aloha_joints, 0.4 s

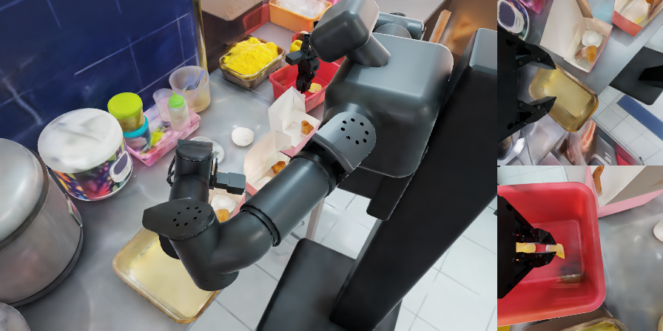R joints -3 -59 11 -68 14 6 67, 335 -560 46, 6 13 -99, 91 -42 0, 16. L joints -115 76 -137 -132 -27 0 -70, 327 306 207, 12 15 -98, -48 87 7, 67. Camera -77 706 1132, 30 -55 -78, -88 -47 0
[-2.000, 1.332, -2.395, -2.298, -0.476, 0.000, -1.218, 0.65, -0.048, -1.023, 0.189, -1.190, 0.237, 0.102, 1.165, 0.16]

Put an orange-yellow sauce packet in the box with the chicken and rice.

[-2.000, 1.332, -2.395, -2.298, -0.476, 0.000, -1.218, 0.65, -0.048, -1.024, 0.189, -1.192, 0.237, 0.104, 1.165, 0.10]
